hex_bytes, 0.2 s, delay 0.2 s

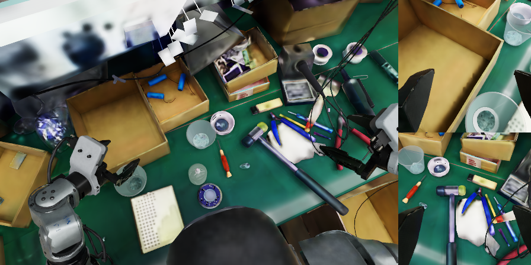R 264 443 167, -55 59 59, 73 0 68, 82. L -169 529 155, 46 55 70, 85 -4 -53, 77. Camera 651, 0 93 36, 100 0 0

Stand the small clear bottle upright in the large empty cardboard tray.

8008008008008008000007EF8F889276A824869218
